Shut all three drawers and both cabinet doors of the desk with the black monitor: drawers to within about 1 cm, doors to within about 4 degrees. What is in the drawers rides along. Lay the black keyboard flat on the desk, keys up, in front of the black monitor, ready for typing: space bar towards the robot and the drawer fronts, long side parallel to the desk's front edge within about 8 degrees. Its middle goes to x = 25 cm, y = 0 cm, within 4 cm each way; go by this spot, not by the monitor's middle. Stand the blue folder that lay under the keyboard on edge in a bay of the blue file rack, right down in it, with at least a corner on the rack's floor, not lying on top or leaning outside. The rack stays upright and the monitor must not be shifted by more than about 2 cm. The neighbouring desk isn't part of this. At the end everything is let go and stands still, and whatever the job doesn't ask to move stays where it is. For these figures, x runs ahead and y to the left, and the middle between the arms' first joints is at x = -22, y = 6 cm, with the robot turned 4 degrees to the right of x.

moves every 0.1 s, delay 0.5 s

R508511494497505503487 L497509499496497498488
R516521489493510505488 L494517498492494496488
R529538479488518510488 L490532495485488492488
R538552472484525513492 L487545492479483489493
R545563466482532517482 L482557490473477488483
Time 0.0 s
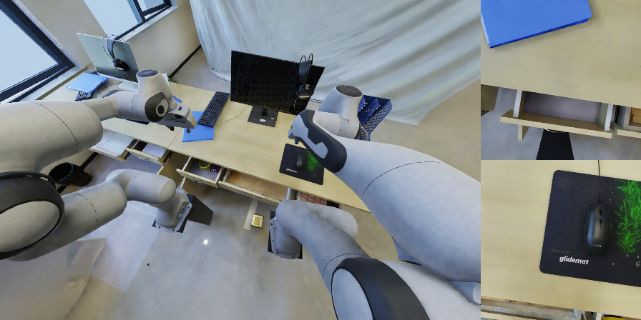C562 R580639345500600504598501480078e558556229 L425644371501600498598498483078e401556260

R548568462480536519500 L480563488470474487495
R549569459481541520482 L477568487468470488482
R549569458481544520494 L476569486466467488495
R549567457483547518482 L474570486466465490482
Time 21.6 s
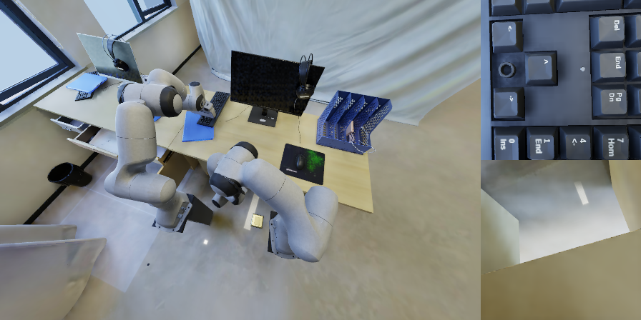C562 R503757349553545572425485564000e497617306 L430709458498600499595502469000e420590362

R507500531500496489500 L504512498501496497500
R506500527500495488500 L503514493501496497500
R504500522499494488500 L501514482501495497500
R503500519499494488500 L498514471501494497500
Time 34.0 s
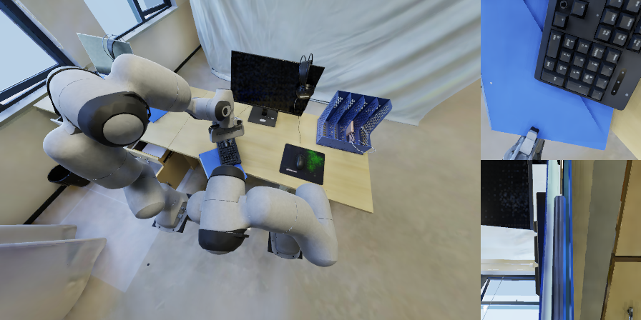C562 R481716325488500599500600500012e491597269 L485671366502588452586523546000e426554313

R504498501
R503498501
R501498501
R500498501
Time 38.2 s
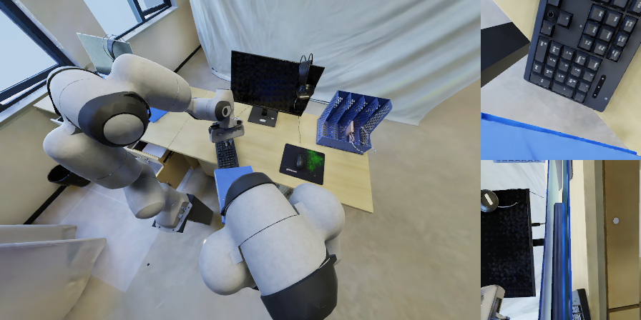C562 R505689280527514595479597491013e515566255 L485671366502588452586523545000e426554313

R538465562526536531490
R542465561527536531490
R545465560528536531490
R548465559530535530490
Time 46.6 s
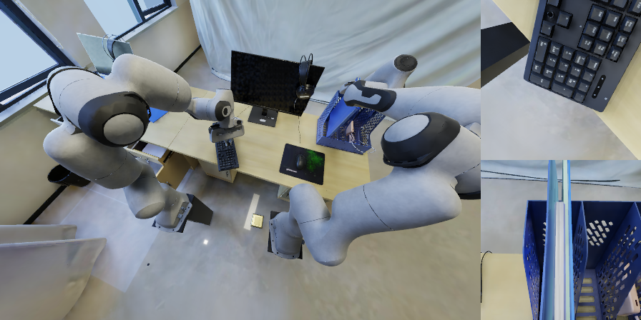C562 R661632420518586547595498468013e609567289 L485671366502588452586523546000e426554313

R504530508496497507490
R502529508496496507490
R498526507497496507490
R497525506497496506490
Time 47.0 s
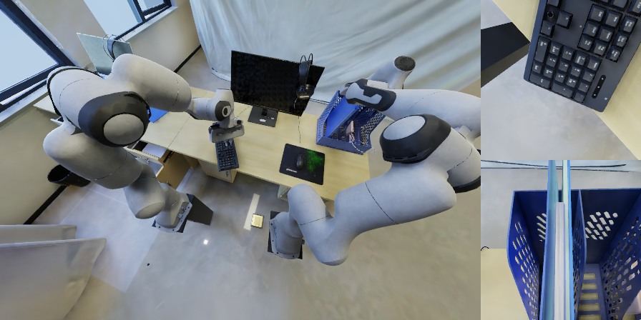C562 R666638424514589544594502466013e615574294 L485671366502588452586523546000e426554313

R497524505498495506490
R498525504498495506490
R497524503498495506490
R496523503498495506490
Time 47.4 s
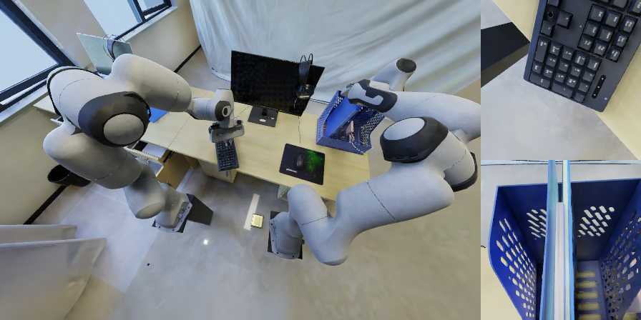C562 R669641424512589543594505465013e617577295 L485671366502588452586523546000e426554313

R495521503498495506490
R494520502498496505490
R494519502498496505490
R494519502498496505490
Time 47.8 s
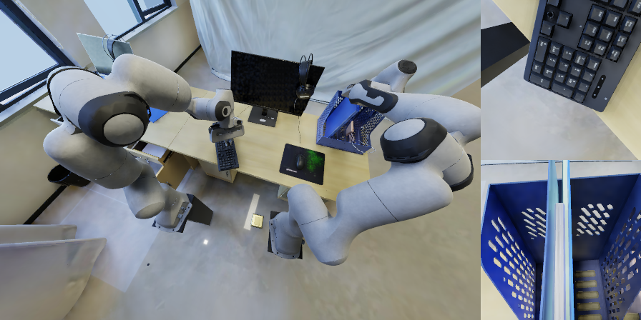C562 R670642424510590543594506465013e619578295 L485671366502588452586523546000e426554313

R494517502498496505490
R495512502499497504490
R496507501499498503490
R495507500
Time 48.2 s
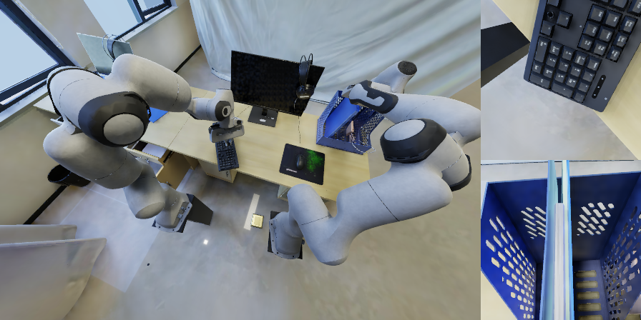C562 R670643425509590543594507466013e620580296 L485671366502588452586523546000e426554313

R495507500
R495507499
R495507499
R495507499
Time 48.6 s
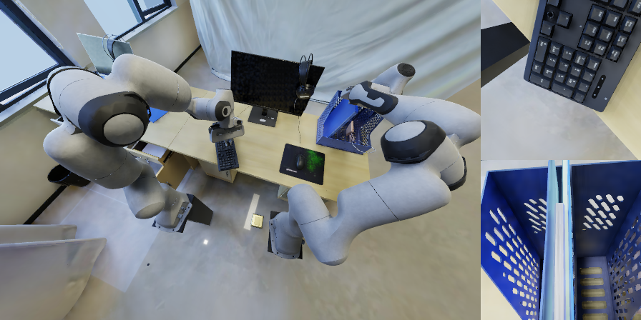C562 R670646425506590543595509469013e621582296 L485671366502588452586523546000e426554313

R495507499
R495507499
R495507499
R495507499
R495507499499500501522 L498501504501500499500
R495507499499500501522 L497502508
R495505498499500501520 L496504514503501498500
R499496498 L495506520503501497500
R500500500500500500500 L500500500500500500500
R500500500 L500500500
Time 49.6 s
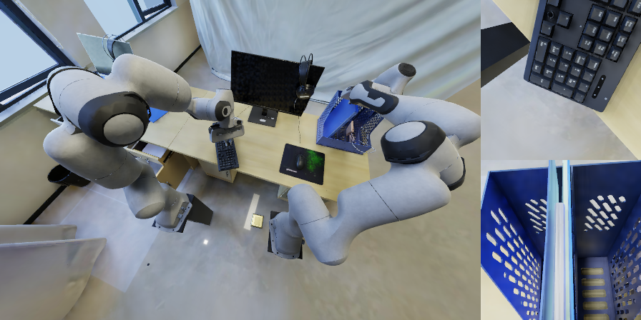C562 R669647425504591542595510469024e621582296 L485671366502588452586523546000e426554313

L501499497
L501499498
R502500499
R503500499
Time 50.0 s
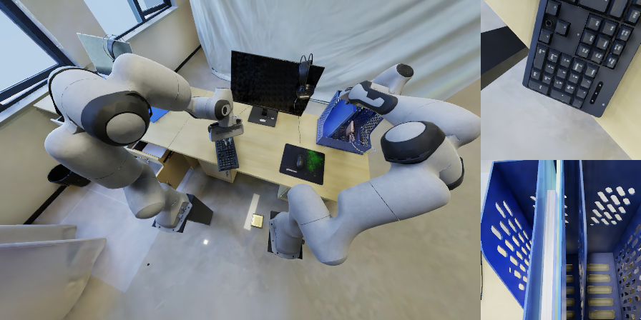C562 R668648425503591541595511470035e621582296 L484671369503588453586522546000e427554313

R503497498 L499500503501500499500
R503494497 L498501507
R502486493 L496503514502500498500
R502478490 L494505520503500498500
R502466484 L493508526504501497500
R501455480 L492511530505502496500
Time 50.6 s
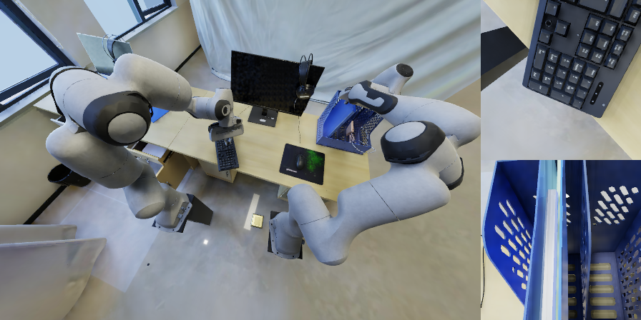C562 R667648426503591541595511470035e622582296 L484671368502588453586522545000e427554314

R494452475500501500500 L492513535505503496500
R486453472500501502500 L491514537506504496500
R473461469501501505500 L490515540506504496500
R465470468501501507500 L490515542507504495500
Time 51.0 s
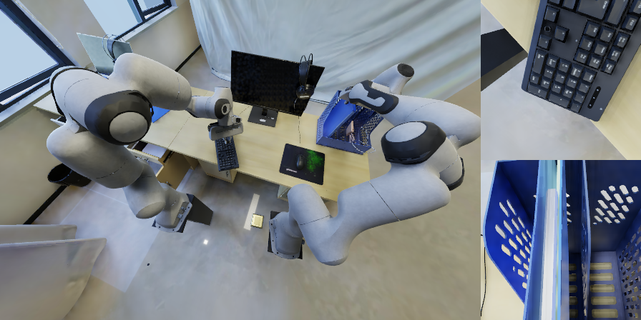C562 R668647425501591542595513470035e621582295 L483671372503589454586521546000e428555315

R456480466501502509465 L489515543507505495500
R451488465500502511465 L488515544508505495500
R445495465500503512481e482472461 L488514545508505495500
R442500465500504512500e482475461 L488514546509505495500
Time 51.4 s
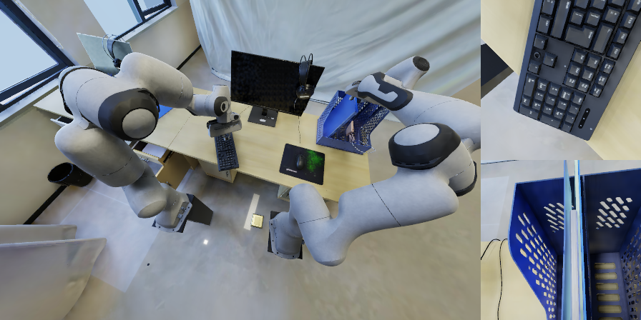C562 R665635421495589545594520471035e621577290 L481674380505590457588517545000e430556318

R438505465500506512500 L488514546509505495500
R436510466499508512500 L488514546509506495500
R432516465496509510500 L488514546509506495500
R430520464495510509500 L488513547509506495500
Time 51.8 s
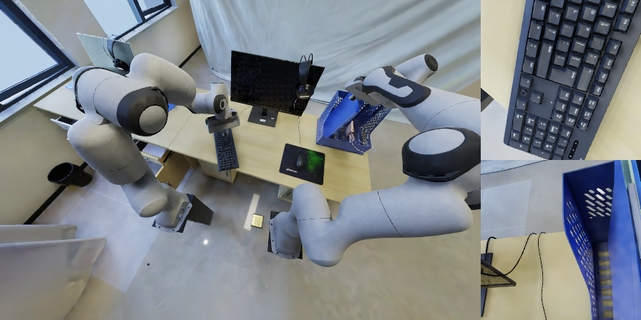C562 R651631415480586547589536472000e619572280 L478677392506592462590511542000e432559323

R427524463493510506500 L488513546509506495500
R426528462492509504500 L488513546509506494500
R425531460491508501500 L488512545509506494500
R426534460490508499500 L489512545509505494500
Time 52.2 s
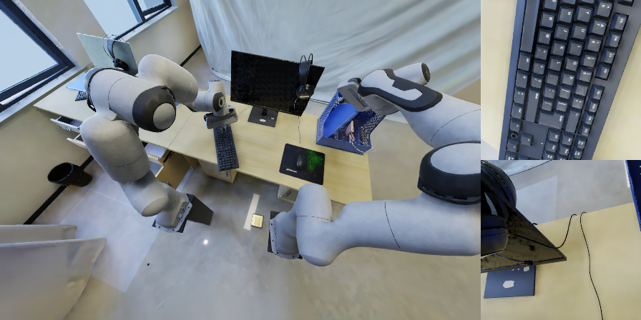C562 R631630408464579550581553474000e617568270 L474680404507595469592505538000e434562329

R426537459490506495500 L491511543509505494500
R426540459489505493500 L492511542509505493500
R426544459489503489500 L493510540509504493500
R428546460489502487500 L493510539509504493500
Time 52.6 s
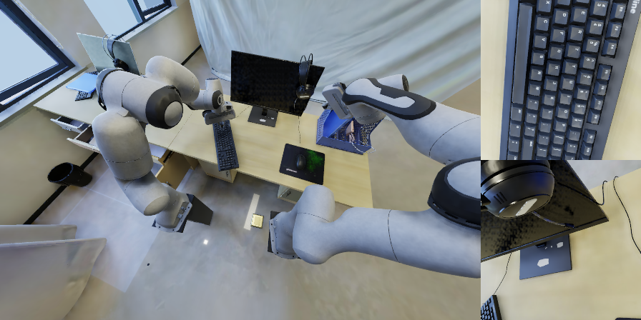C562 R603633398456575549573562470000e613564261 L469684417508597477595500531000e436567335

R429549461490500484500 L493509536508504494500
R431551462491498481500 L494508535508504494500
R433554462491495479500 L495507532508503494500
R435556463492492478500 L496506530507503494500
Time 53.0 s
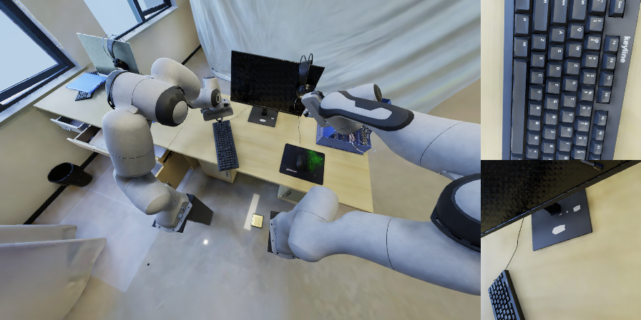C562 R580637389456578545573560468000e607561257 L466686427509598482596496526000e437570339

R437557463492490477500 L497505525506502494500
R438558464493489477500 L498504522506502495500
R437558465494487477500 L499502516505501495500
R436559465495486478500 L501501512504500495500
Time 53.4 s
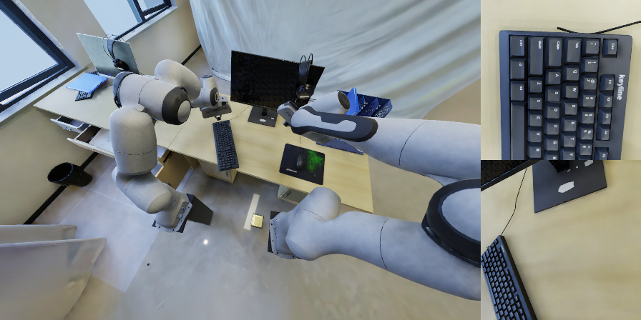C562 R551646377463586535582548470000e596555258 L463689437511599488597492521000e437574344

R436560466495485479500 L502500508504500495500
R437560466495485480500 L502500507503500496500
R440559468496485481500 L501500507503500496500
R442557471497486482500 L501500507503499496500
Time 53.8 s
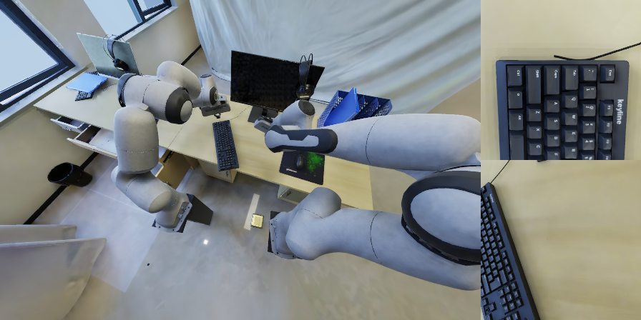C562 R532656367472592526592533480000e585552263 L462690441511599490598491519000e436576346

R446554474497487484500 L500500506503499497500
R449553476498488485500 L500501504
R455550479497490487500
R460547480497493489500
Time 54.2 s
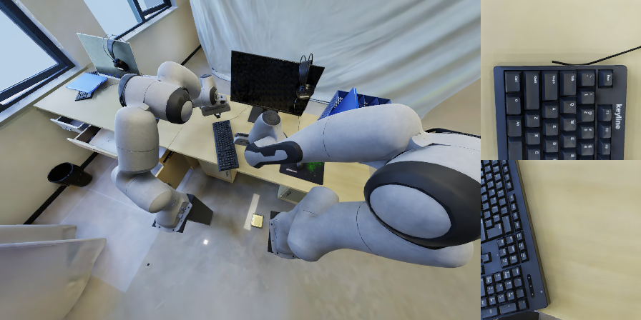C562 R510667355482597517598518497000e571550270 L463690441512599491598489518000e436576347

R468542484497496491500
R475538486497497492500
R488532492497499493500e468512514
R497526497498501494500e477509513
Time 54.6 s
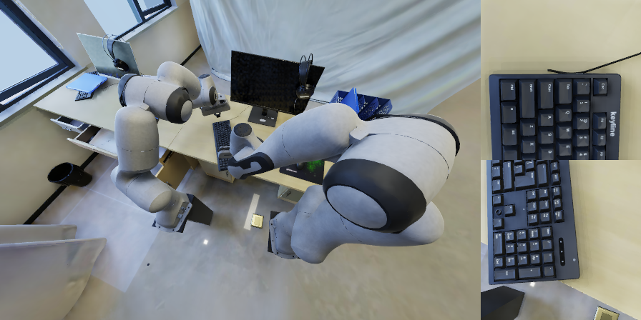C562 R492677346491599513599507514000e556551276 L462690443515599494597486519000e436577347

R505522501498503495500
R510520504498504495500
R511519503498504495500
R510519501498503495500
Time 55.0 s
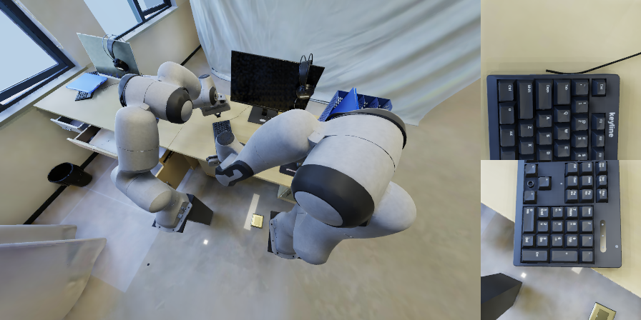C562 R481683340494599511598504521000e546553279 L463690443515599494597486519000e436577347

R507518500499502496500
R503514501500502497500
R501508501
R499502502
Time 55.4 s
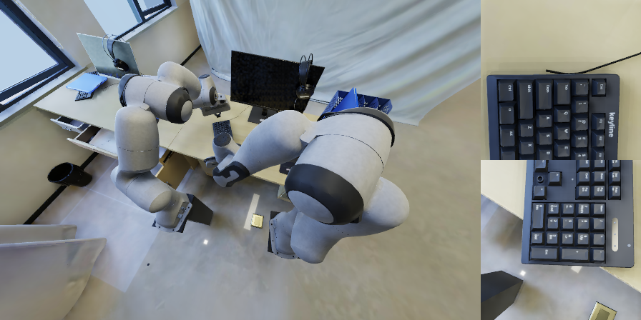C562 R481684341495599510598503521000e543554280 L463690443515599494597486519000e436577347

R499498502
R499496501
R500497500
R501497500
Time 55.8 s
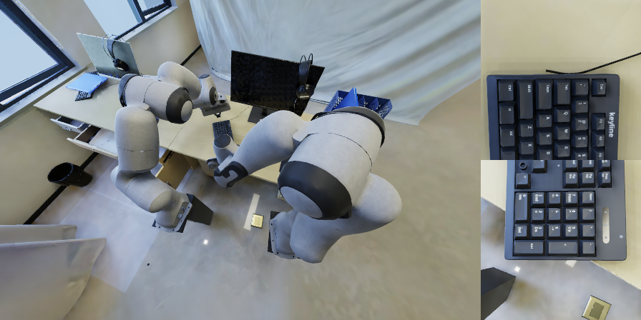C562 R483689340499600508598499518000e541555281 L463690443515599494597486519000e436577347

R502497499
R502498499
R502498499
R502498498
